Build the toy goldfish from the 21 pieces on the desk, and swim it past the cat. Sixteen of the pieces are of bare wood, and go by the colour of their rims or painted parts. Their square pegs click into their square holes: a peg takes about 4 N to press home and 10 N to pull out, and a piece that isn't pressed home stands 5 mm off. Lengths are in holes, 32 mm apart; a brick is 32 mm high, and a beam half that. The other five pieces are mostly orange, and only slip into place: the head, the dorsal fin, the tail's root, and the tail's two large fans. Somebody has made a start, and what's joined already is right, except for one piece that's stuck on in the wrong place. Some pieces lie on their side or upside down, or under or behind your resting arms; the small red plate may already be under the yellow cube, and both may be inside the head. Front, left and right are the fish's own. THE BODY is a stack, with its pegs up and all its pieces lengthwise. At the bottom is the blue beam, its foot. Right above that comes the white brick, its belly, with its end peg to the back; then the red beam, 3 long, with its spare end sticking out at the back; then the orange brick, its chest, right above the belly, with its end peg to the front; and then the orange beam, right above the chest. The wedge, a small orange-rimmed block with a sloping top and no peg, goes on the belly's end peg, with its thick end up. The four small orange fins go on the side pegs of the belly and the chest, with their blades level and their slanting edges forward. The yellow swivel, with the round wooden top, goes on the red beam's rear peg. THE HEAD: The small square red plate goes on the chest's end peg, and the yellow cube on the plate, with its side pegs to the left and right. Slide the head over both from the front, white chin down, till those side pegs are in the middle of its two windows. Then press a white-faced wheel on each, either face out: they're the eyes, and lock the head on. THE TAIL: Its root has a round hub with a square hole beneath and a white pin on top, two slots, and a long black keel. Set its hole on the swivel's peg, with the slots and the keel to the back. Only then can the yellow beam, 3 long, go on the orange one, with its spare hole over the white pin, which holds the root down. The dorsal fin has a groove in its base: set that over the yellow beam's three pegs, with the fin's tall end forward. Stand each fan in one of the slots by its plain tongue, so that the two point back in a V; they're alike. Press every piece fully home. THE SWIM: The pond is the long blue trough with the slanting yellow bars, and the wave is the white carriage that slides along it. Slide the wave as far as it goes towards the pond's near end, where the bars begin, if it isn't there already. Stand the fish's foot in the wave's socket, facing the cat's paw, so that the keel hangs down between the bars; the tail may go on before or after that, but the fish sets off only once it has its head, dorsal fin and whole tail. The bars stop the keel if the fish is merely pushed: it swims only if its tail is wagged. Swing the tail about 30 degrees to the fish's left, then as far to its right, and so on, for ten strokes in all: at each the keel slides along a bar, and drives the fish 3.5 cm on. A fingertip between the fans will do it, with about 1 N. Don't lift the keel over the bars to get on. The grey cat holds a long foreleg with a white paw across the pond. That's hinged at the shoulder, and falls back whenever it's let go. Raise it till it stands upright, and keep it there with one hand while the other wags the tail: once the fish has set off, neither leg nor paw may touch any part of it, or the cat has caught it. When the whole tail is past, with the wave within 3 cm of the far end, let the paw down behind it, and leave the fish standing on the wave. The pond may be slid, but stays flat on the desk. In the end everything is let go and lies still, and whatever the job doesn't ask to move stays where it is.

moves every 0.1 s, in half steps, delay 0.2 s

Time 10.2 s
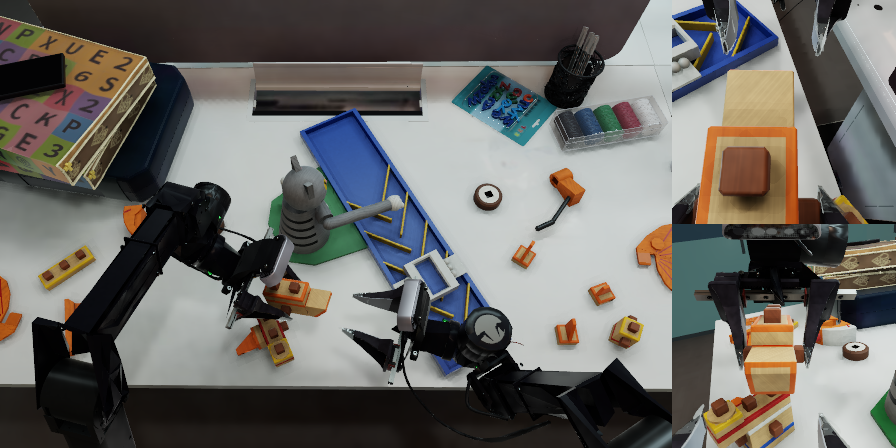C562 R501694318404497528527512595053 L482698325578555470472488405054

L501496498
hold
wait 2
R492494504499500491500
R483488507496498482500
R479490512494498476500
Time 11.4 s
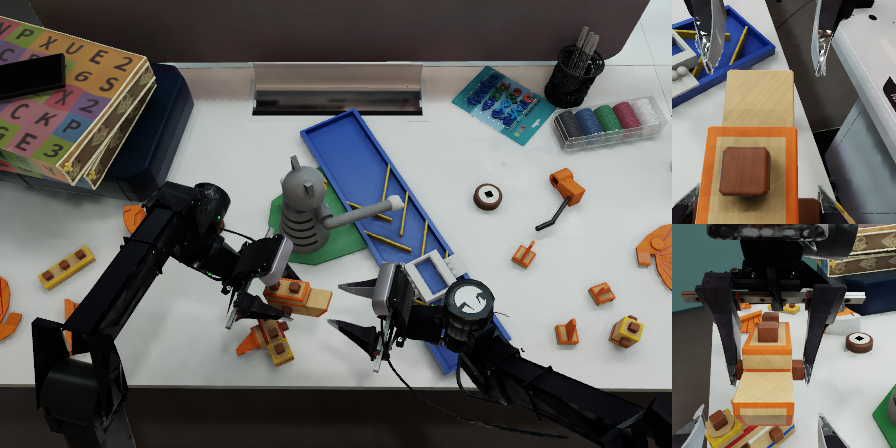C562 R495691320404511525527513596053 L482697324579553470472487405054

R490504505
R492500506
R489498507
R485500505
R485500505
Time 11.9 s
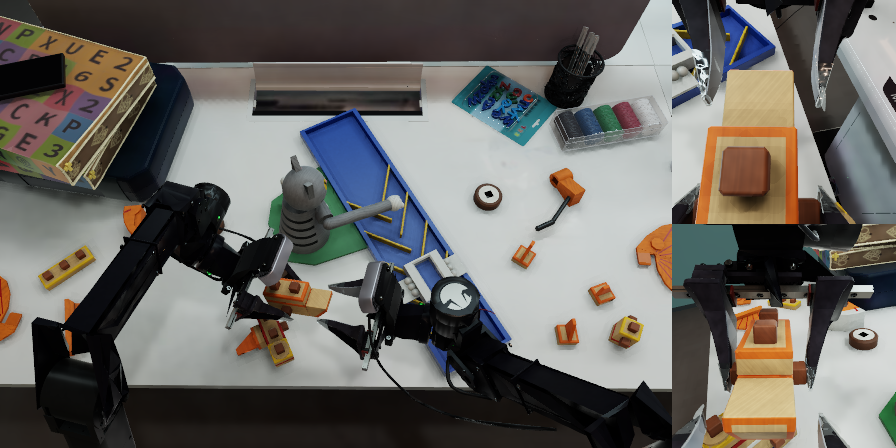C562 R492692321404512525527513595053 L482697324579553470472487405054

R492500506
R497498503
hold
hold
hold
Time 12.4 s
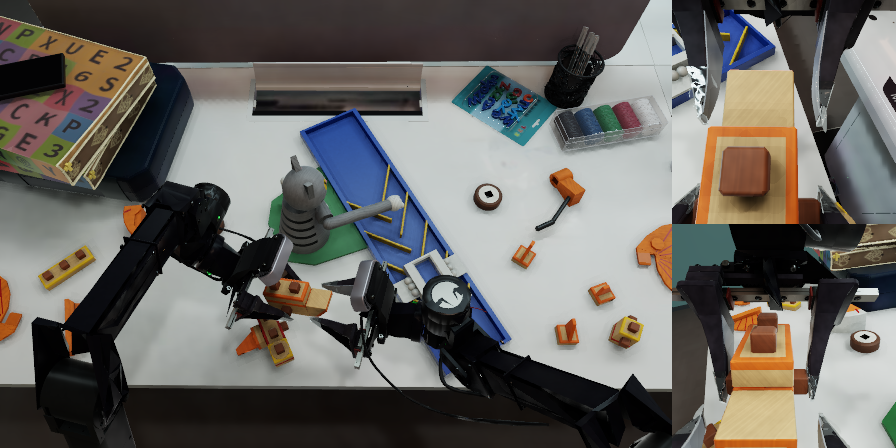C562 R489693322404513525527513595053 L482697324579553470472487405054

hold
R501498503502502501460
R501498503502502501460
R500500500502500501461
R502500501500500500470
R502500501500500500470
R502500501500500500470
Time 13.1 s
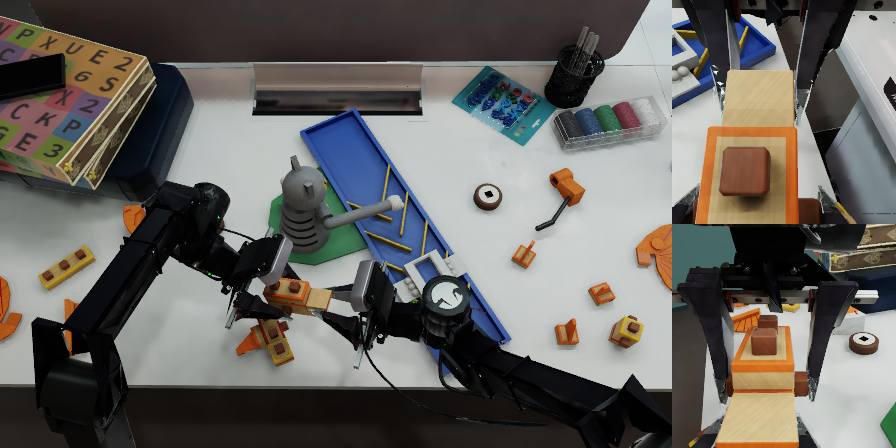C562 R489692322404512526527513595031 L482697324579553470472487405054

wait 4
R504496499501502498490
R508492501
R510490501499502496490
R510488501 L497504503
R510488501500502494490 L494506504
R512486502 L492508504502500505490
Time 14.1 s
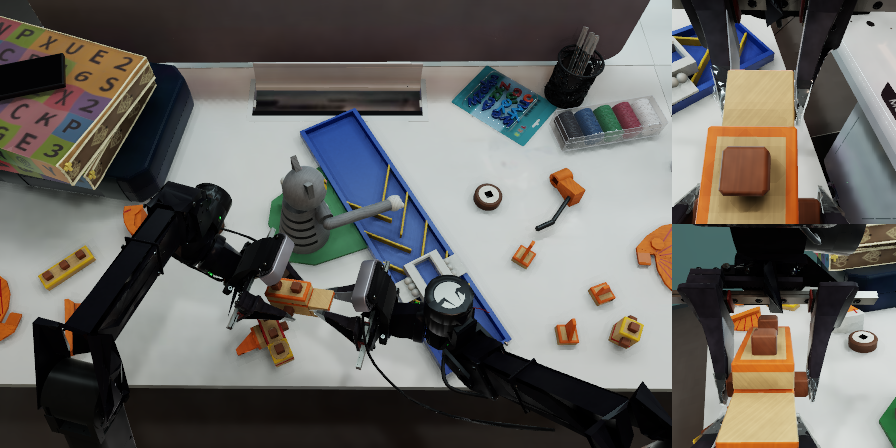C562 R490691321404514526528513595031 L483696324580551469472487405054

R512486502501502496490 L490512505504500508490
R512486502501502496490 L488514504503500510490
R512482502 L485516505503500510490
R514480503503504497490 L483516507504498512490
R514480503 L480520508504498512490
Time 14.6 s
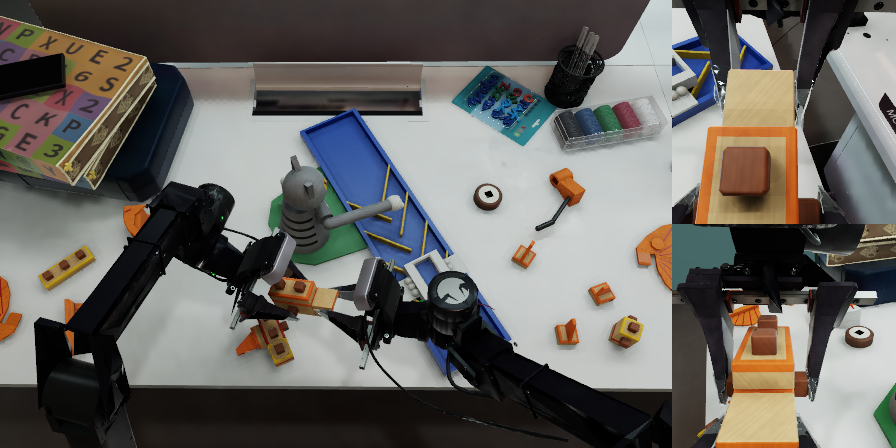C562 R492689321405517527529512595031 L485695323582548469471487405054

R513478505503502497490 L478524509505500515490
R513476505 L478524507505500515490
R505478498503500497490 L510496495
R506488494 L515488495498502493490
R506488496 L511488498498500493490
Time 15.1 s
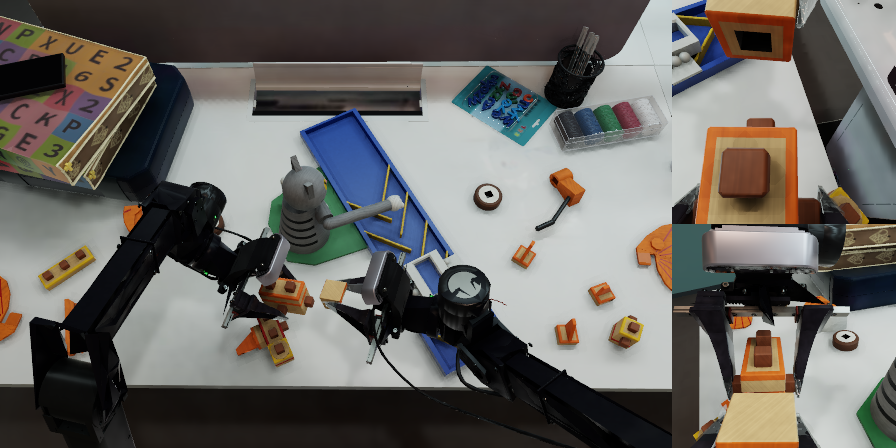C562 R495685322406518530532510594031 L480699325577556471473487405054

R504492499 L507490498498498493490
L504492499
L502496501
R497498497
R497498497
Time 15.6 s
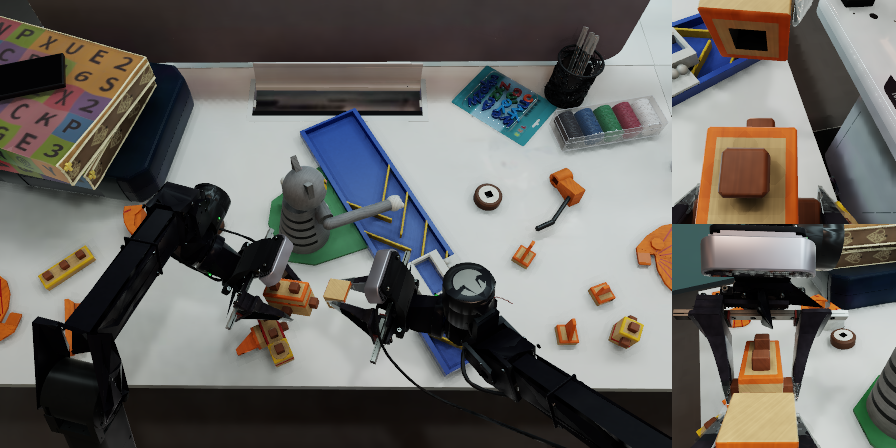C562 R496683322407520530533509594031 L482698324579553470472487405054

R497498497
hold
hold
hold
hold
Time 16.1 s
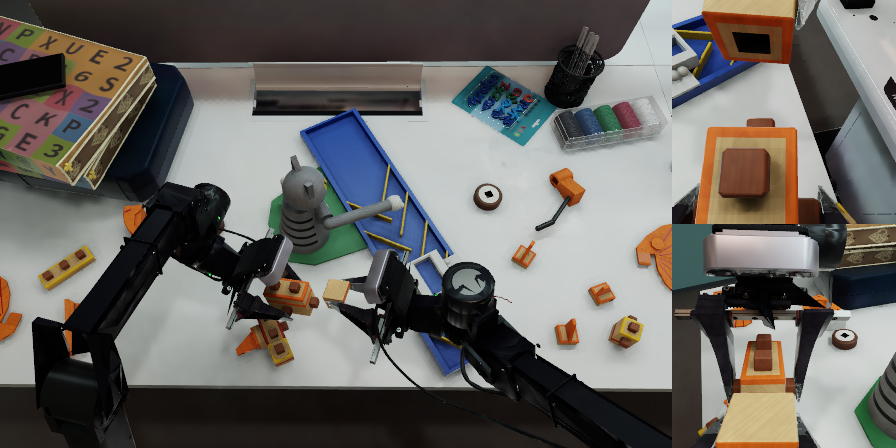C562 R496683321407520530532509594031 L482697324579553470472487405054

R501502503497498497490 L497500501499492502490
R502502507495496496490 L496500501499484502490
R503508510491492495490 L495500502499476504490
R502514507487490493490 L496502505496470505490
R502516507486488493490 L496504505498464506490
R503516510484486490490 L496506505497460508490
R502520511481484487490 L495508509498458512490
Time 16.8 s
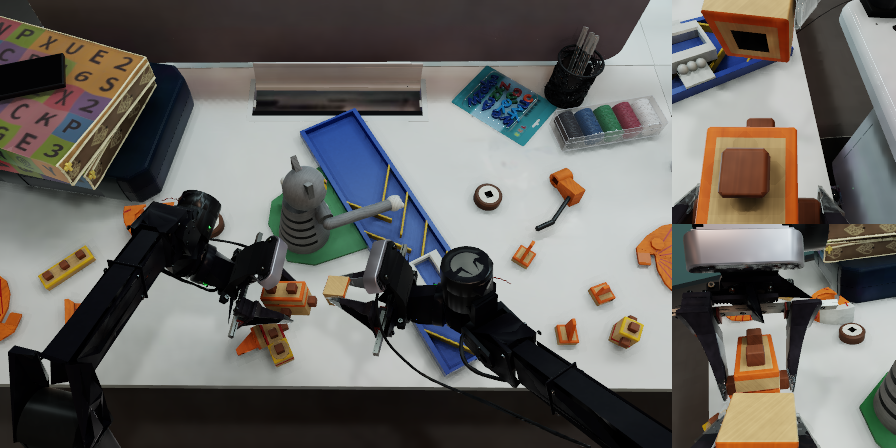C562 R496683323406524523527513595031 L481697323582554482488486402054

R503522510479482486490 L494510511497458514490
R504532508479480486490 L493510513496456511490
R504538508479480486490 L493508513497456509490
R504540506479482486490 L491506514499454510490
R506540506479482488490 L491504514499454508490
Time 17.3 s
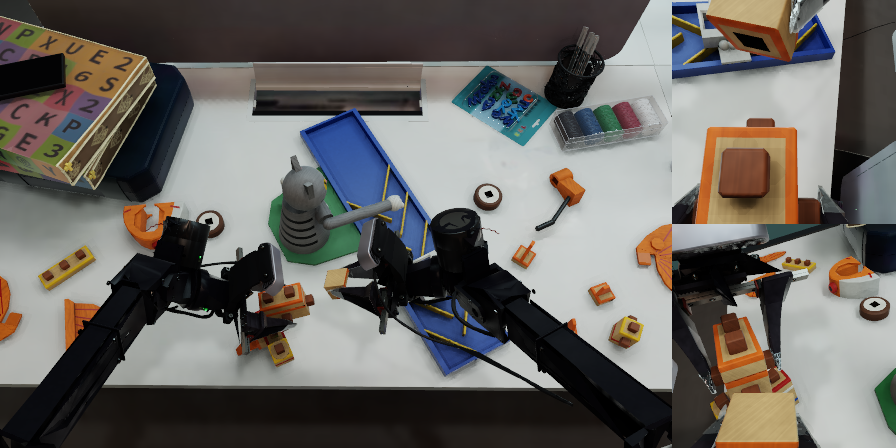C562 R496686327406534507516524596031 L480697322580559506519483403054

R507544505476480489490 L490504516499454508490
R508548503476480491490 L491504518499454508490
R506552500476480491490 L490504517501454509490
R506556502477480492490 L487504519502452507490
R506554500479482493490 L487504519500452506490
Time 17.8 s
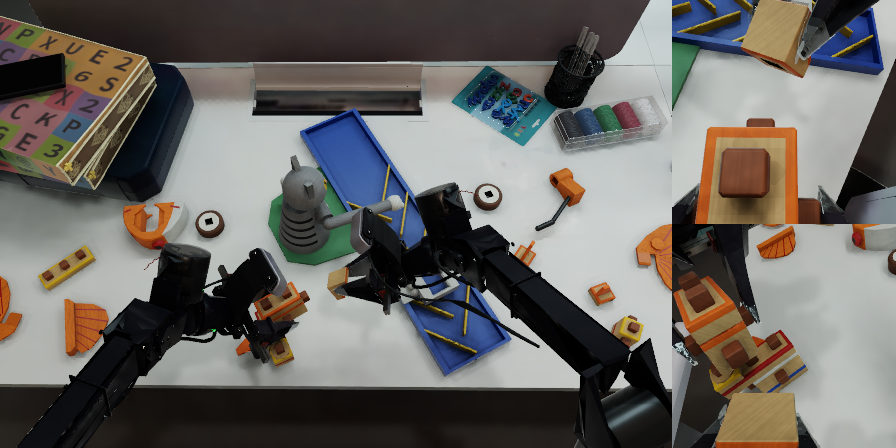C562 R497694330410542491507537593031 L479698322572564527547483414054

R507548498479484493490 L487502519500452506490
R507540498483486494490 L485502518502452507490
R507536498482486496490 L485504518502450507490
R506522496488492498490 L483506517502450507490
R503508491491496501490 L483504519502450505490
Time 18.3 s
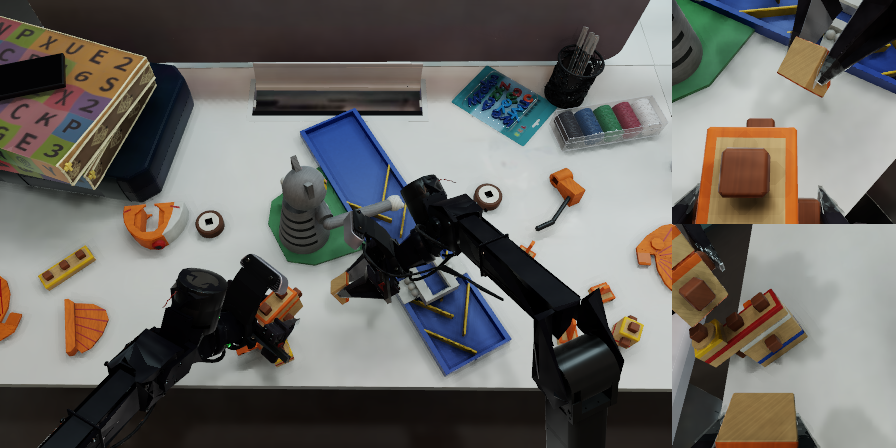C562 R498707333416546472498549587031 L477699322555569548575485436054

R501498492 L481504517502450505490
R500498494 L481504517502450507490
R500498494493500502490 L480506514502450507490
R500498494493500502490 L478504513502450507490
R501500496 L478502513504448508490
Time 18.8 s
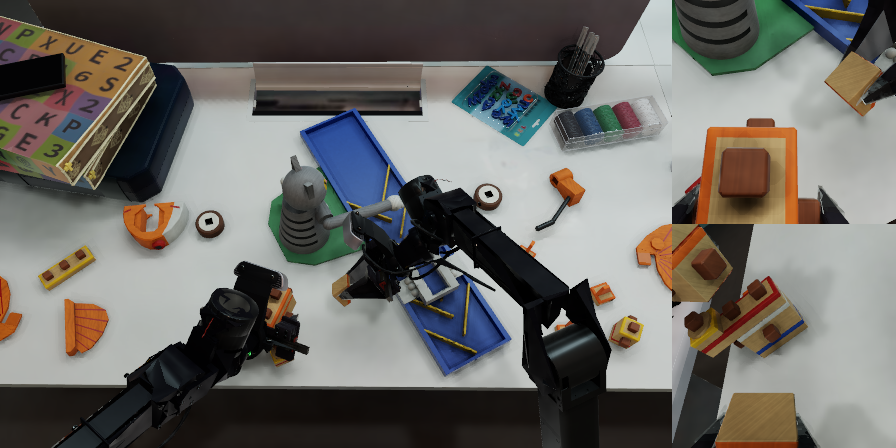C562 R498709332417546469496552586031 L475701322533572560592487464054

L479502512503448510490
L479502512503450510490
L477502511506450508490
L476500508507450509490
L476498508509450512490
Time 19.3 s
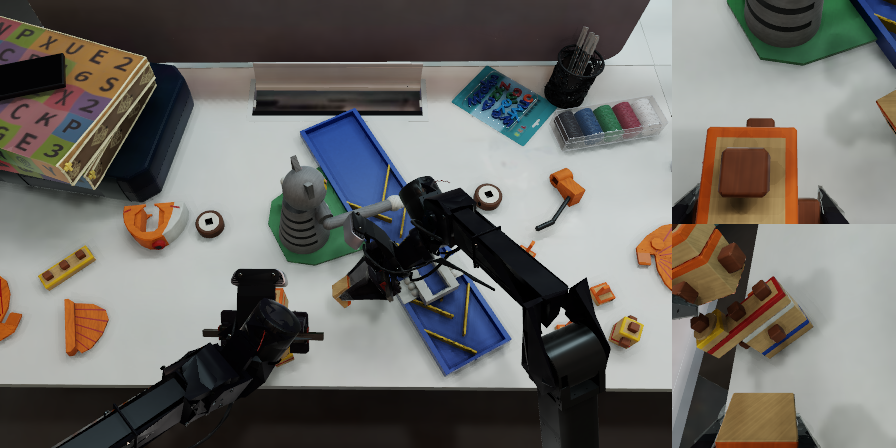C562 R498709332416545468496554584031 L473703322508576565600492497054

L478498509507450511490
L476500506507452511490
L478504507509464510490
L482506508509478510490
L486506510510486508490
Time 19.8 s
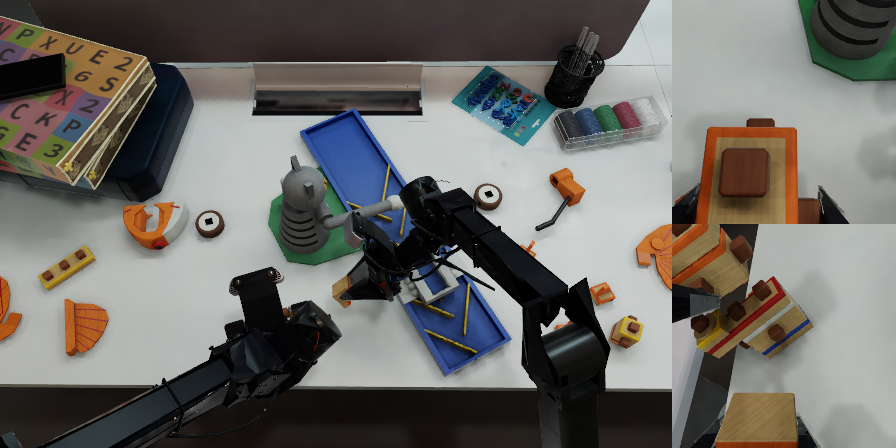C562 R498709332416544468496554584031 L471705321483576562596497530054

L490504511510488508490
L490506511510488508490
L488504510509490510490
L490496511510494508490
L490492511510496508490
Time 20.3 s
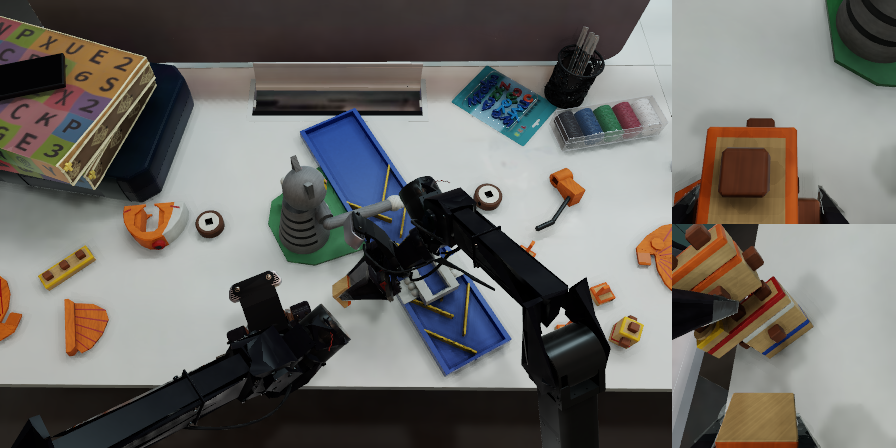C562 R498709332416544468496554584031 L470709321477576560592498538054

L490490511510496508490
L490490509510498508490
L490490509510498508490
L493494508506498506490
L496496505505498504490
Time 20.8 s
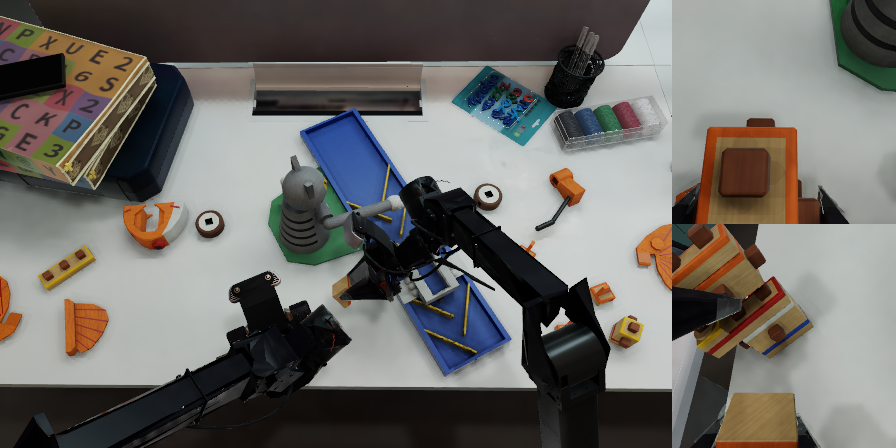C562 R498709332416544468496554584031 L470708322475575561592499539054

L499498504
hold
hold
hold
hold
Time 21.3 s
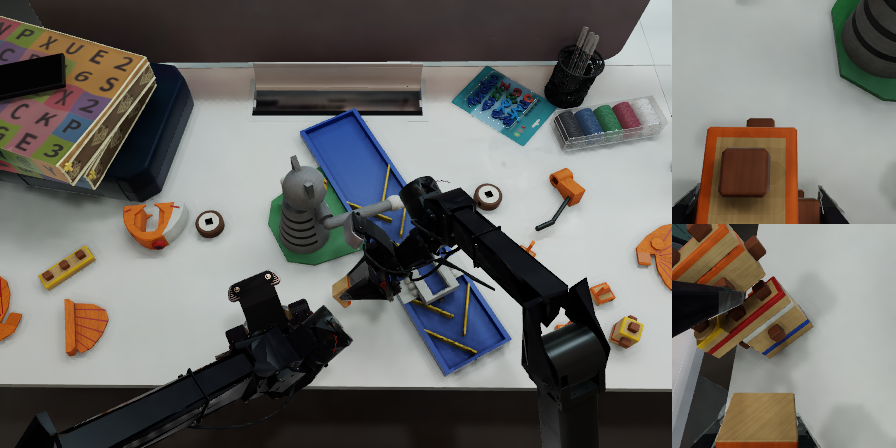C562 R498709332416544468496554584031 L469708322473573563592500540054

L499504502
L499508502
L499514502501500503490
L497514501
L497510501
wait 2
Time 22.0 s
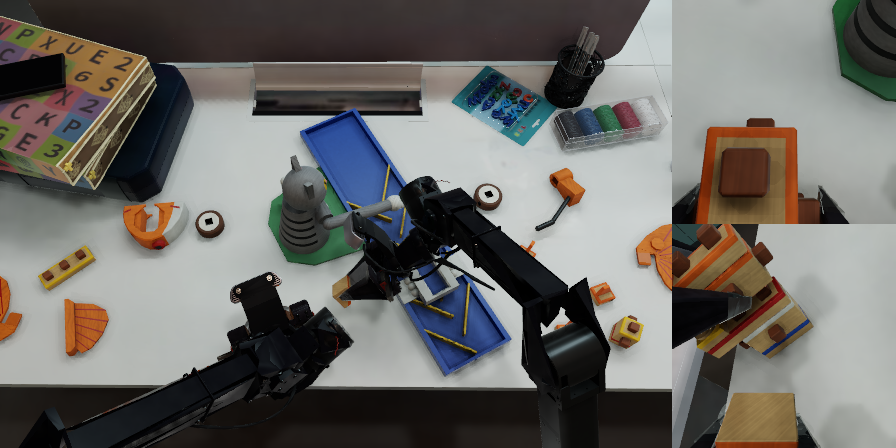C562 R498709332416544468496554584031 L469710323472572563592500540054

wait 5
L501502498
L501502498502500501490
L501504498
L503504499
L502504501
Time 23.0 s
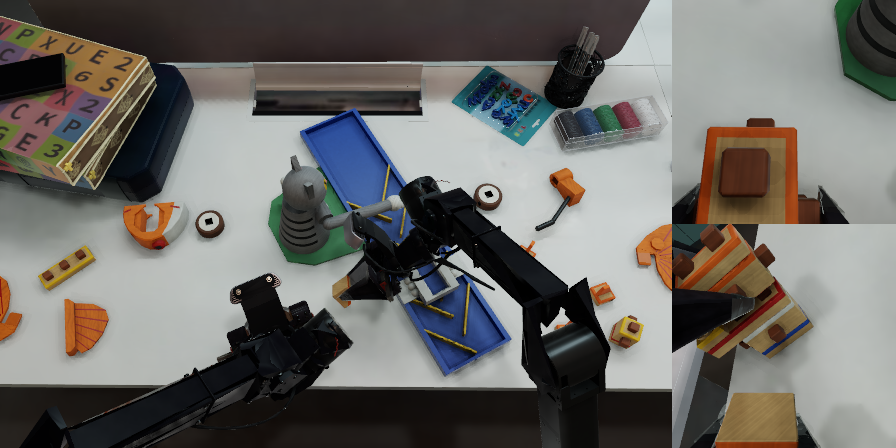C562 R498709332416544468496554584031 L469711323471572564592501540054

L499504502
L499502497
L500504494
L503504492
L503506492
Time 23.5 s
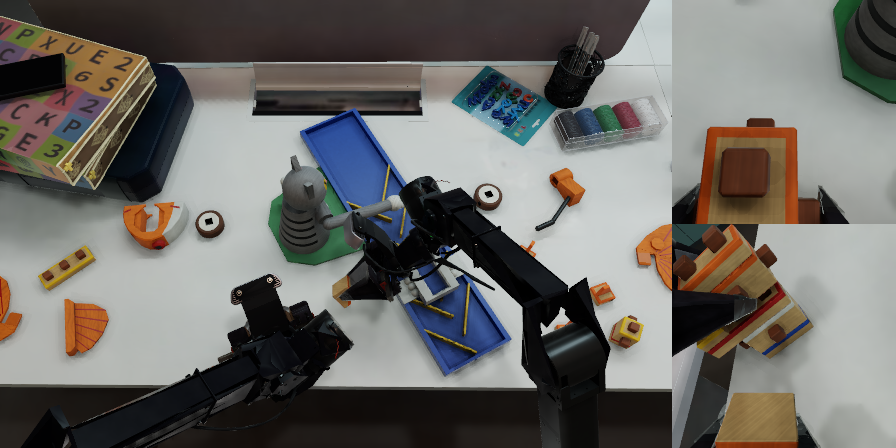C562 R498709332416544468496554584031 L469711323471571565592500540054

L502506494
L501506496
L501506496
L499506496
L501508496
L501510498
L501510498
L501510498
L501510496
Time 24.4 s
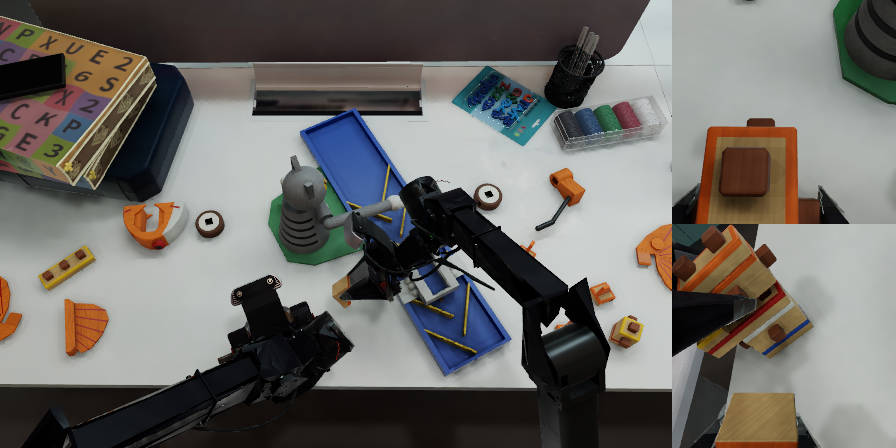C562 R498709332416544468496554584031 L469711323471570565592500540054

L501510496
L501510496
L501510496
L501508496
L501508496
L501508498
L501508498
L501508496
L501508496
L501508496
L501508496
L501508496
L501508496
L501504496498500499490
L501504496500500500490
L502504494
L502504494
L503504492
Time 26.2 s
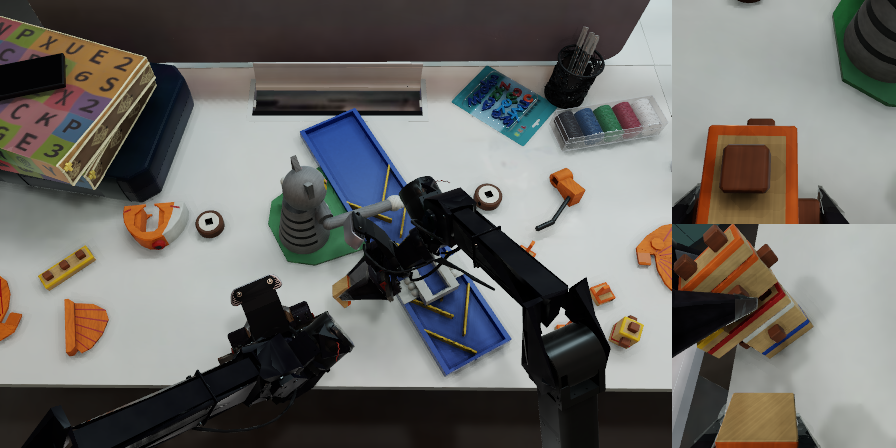C562 R498709332416544468496554584031 L469711323471569566591500540054

L503504492
L503504491
L503504491
L505506493
L504506495
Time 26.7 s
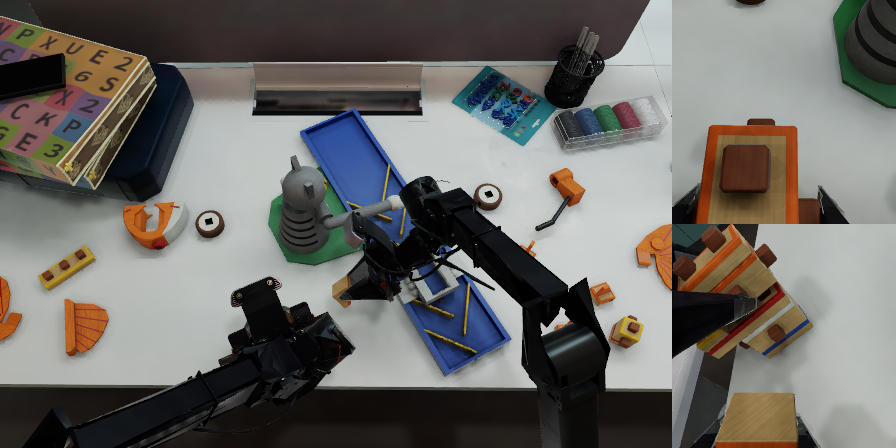C562 R498709332416544468496554584031 L469711323470569567591499541054

L501506496
L498506499
L499506496
L501506490
L503506491
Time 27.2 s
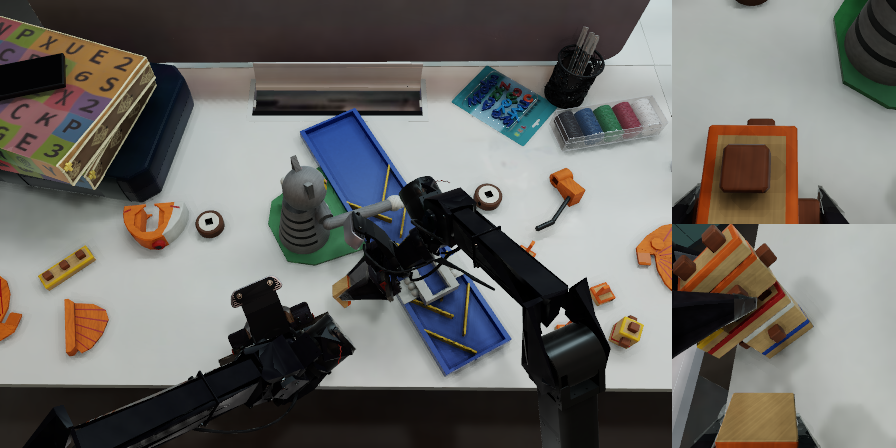C562 R498709332416544468496554584031 L469711323470568567591500541054

L504506495
L501508498
L501512498
L501512498
L503510497
L503510497
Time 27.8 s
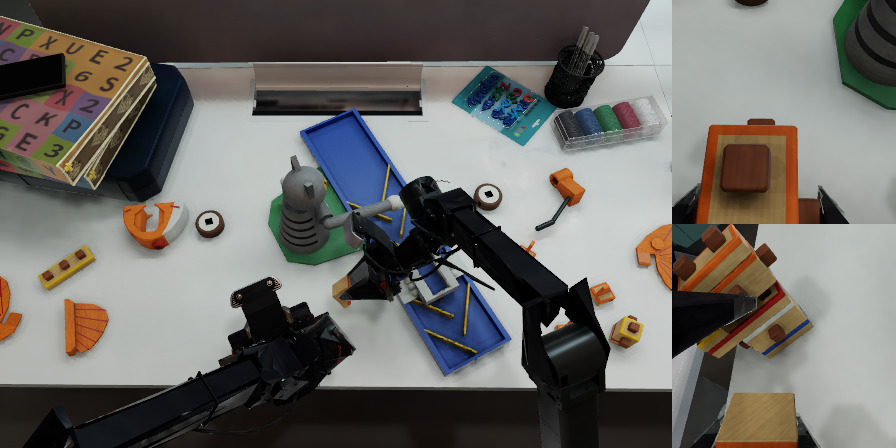C562 R498709332416544468496554584031 L469711323470568567591499541054

L502510494
L504510495
L504510495
L501510496
L501510496
L504510495
L504510495
L501510496
L501510496
L504510495
L501504498498500499490
L500496500500500500490
L500494500
L500492500
L501492498
L503492497
L501496498
L498490506508500503490
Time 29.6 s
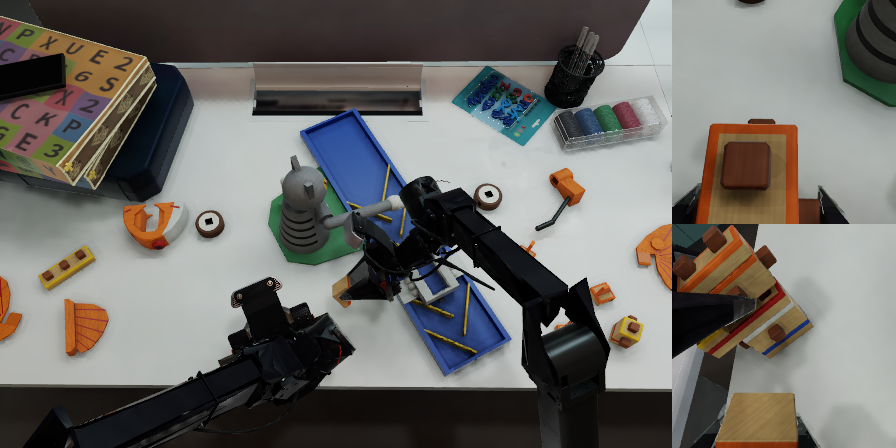C562 R498709332416544468496554584031 L469711322471570565591500541054

L497490508508498501490
L497492508508498501490
L497492509506498502490
L495492509
L496492505
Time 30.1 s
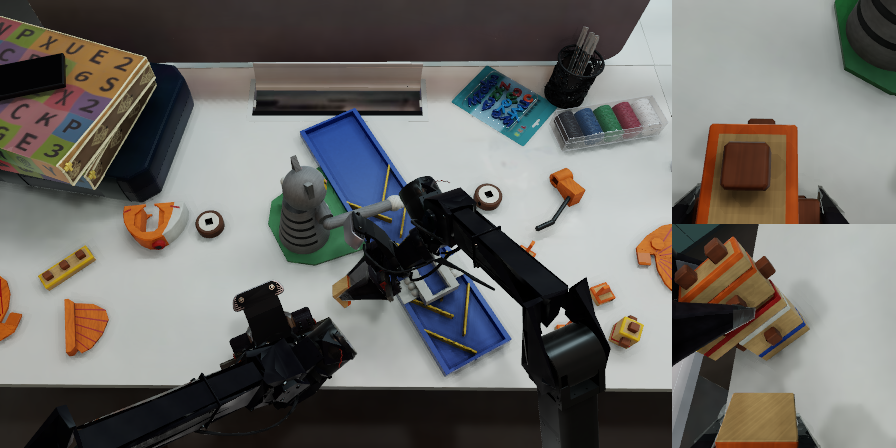C562 R498709332416544468496554584031 L470712321471570565592500540054

L497494503
L499494504
L502494505
L500494506
L497494509
L497494508
L498494506
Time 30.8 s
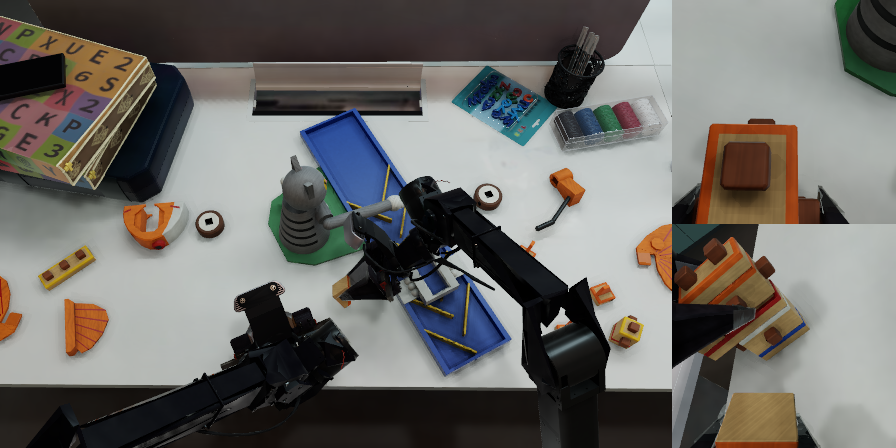C562 R498709332416544468496554584031 L470713321470569566591501540054

L497496508
L497498509
L497498509
L497496508
L497496508
L497496508
L497496509
L497496509
L497496508
L497496508
L497496508
L497496508
L497496509
L497496508
L497496508
L498506499498500499490
L499516491493502502490
L499526485489502502490
L497534480484502503490
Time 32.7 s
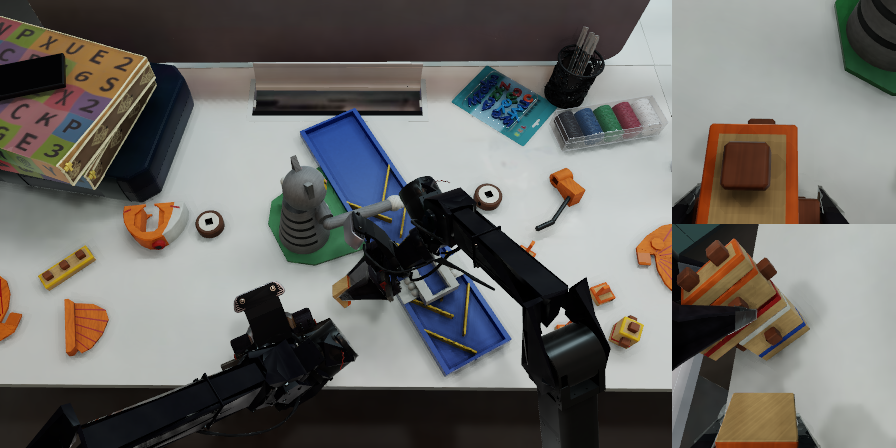C562 R498709332416544468496554584031 L470713321471569566591501540054

L497536480481502500490
L496542475478504501490
L498542476478504501490
L499540478479504499490
L499538478479504499490
L499538478479504499490
L500526487486502497490
L501512496492502497490
L502504501497500497490
L501498504499500497490
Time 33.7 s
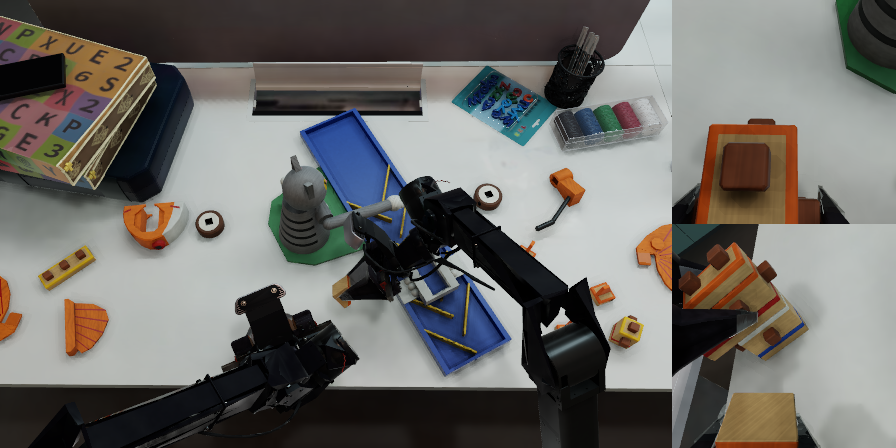C562 R498709332416544468496554584031 L470714321470569566591501540054

hold
hold
hold
hold
hold
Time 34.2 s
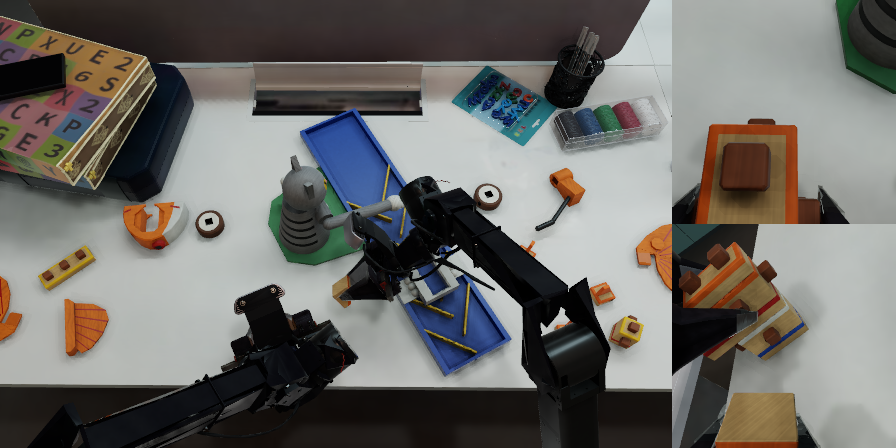C562 R498709332416544468496554584031 L469714321470569566591501540054

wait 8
L501500503500500500515
L499500502500500500515
L499500504500500500513
L496482511509498503500
L498482512509498503500
L499486510508498501500
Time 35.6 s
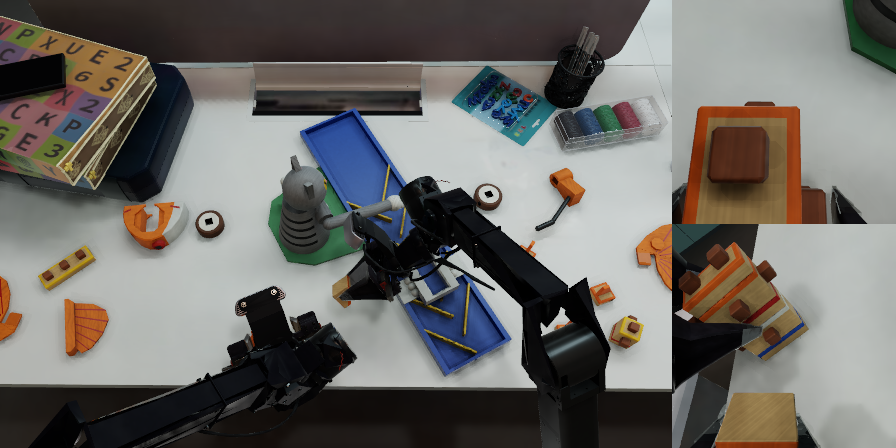C562 R498709332416544468496554584031 L470716320472572563592502540068

L499492504
L499496502
hold
L503506491491500495500
L507514481480500491500
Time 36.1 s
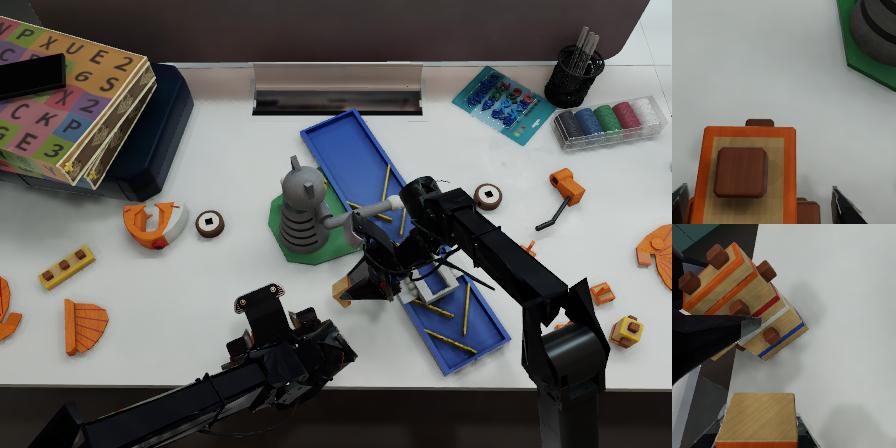C562 R498709332416544468496554584031 L469714321470570565591501540068

L511520476475500487500
L511520476477500487500
L509518480480500491500
L505510485486500493500
L505510487487498493500
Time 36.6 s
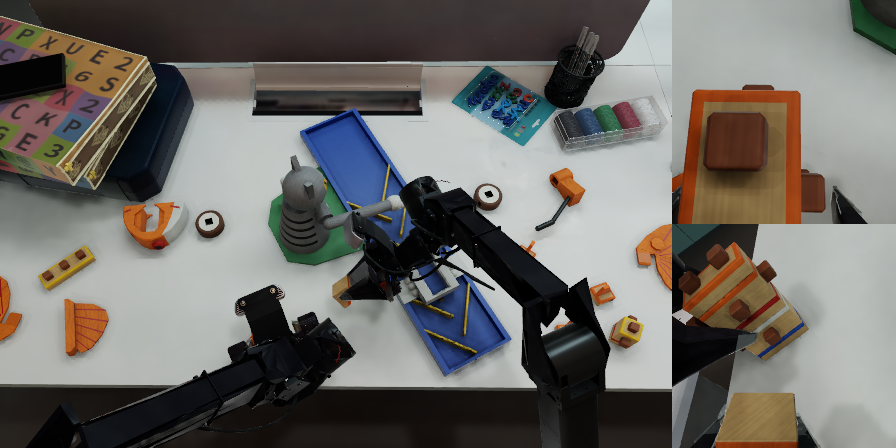C562 R498709332416544468496554584031 L471717318475579556592500540068

L505512485486498493500
L507512486486500493500
L508514484484500492500
L505510487487500493500
L503508492492500497500
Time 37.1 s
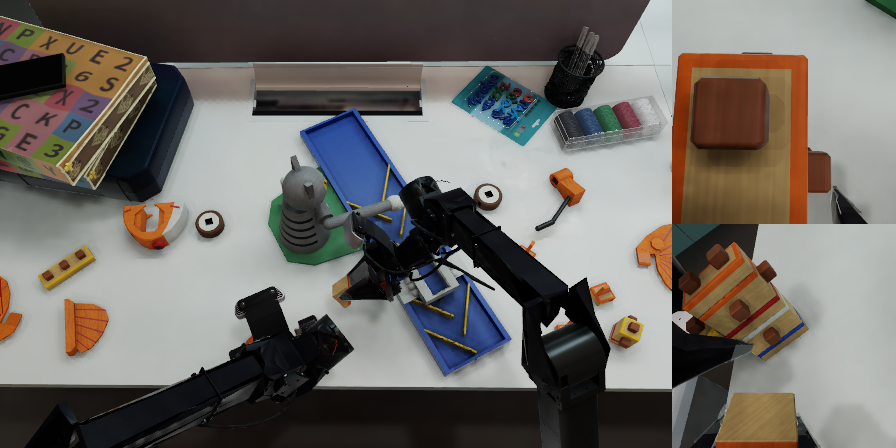C562 R498709332416544468496554584031 L472719316478584550591500540068

L502504494
L501504496
L501504496
L501504496
L501502496
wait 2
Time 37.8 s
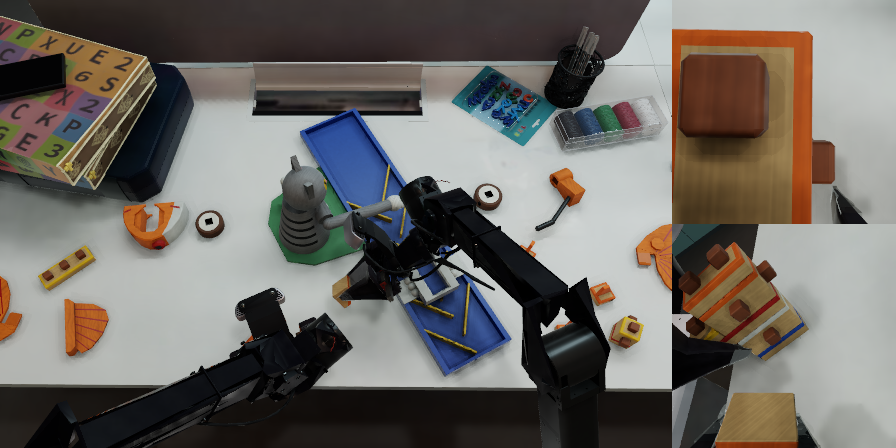C562 R498709332416544468496554584031 L472720314480587546591500540068

hold
L500502500500500500460
L500500500500500500460
L500500500500500500460
L500500500500500500465
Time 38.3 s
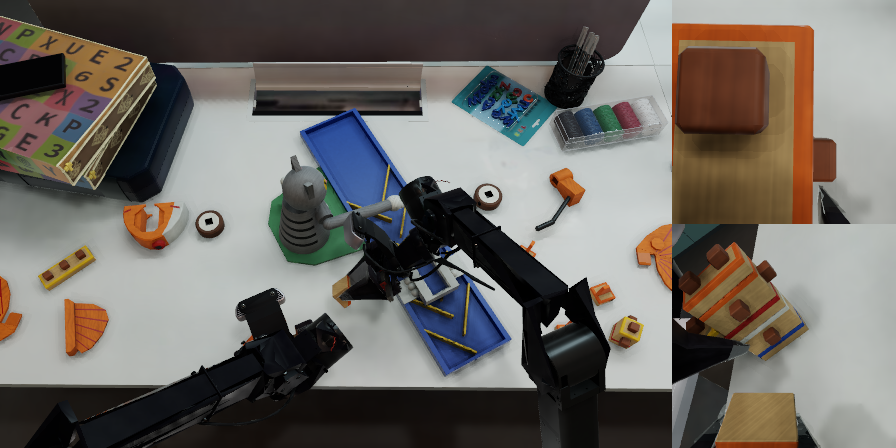C562 R498709332416544468496554584031 L472720314480587545591500540055

L500500500500500500470
L500500500500500500470
L500500500500500500470
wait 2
L500478500
L500458500
L500442506498494495490
